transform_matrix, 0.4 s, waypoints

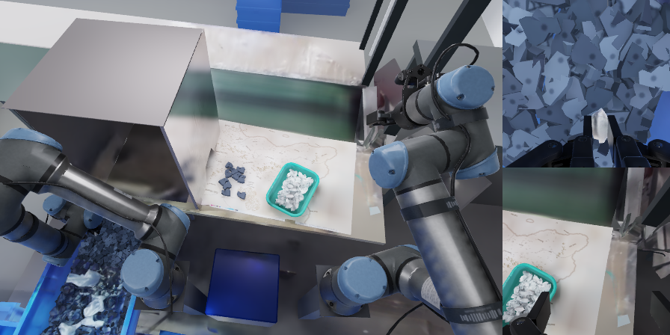R 375 -371 433, 48 -2 -88, -1 -100 1, 88. L 244 718 -187, 0 0 -100, -19 98 0, 15. Camera -147 -7 1035, 52 2 -85, 3 -100 0
right matrix: 0.878 -0.006 0.479 0.375 0.001 -1.000 -0.016 -0.371 0.479 0.014 -0.878 0.433; gripper: 0.088
left matrix: -0.981 -0.193 -0.005 0.244 -0.193 0.981 -0.002 0.718 0.005 -0.001 -1.000 -0.187; gripper: 0.015

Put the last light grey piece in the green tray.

left matrix: -0.981 -0.193 -0.005 0.256 -0.193 0.981 -0.001 0.688 0.005 0.000 -1.000 -0.037; gripper: 0.000
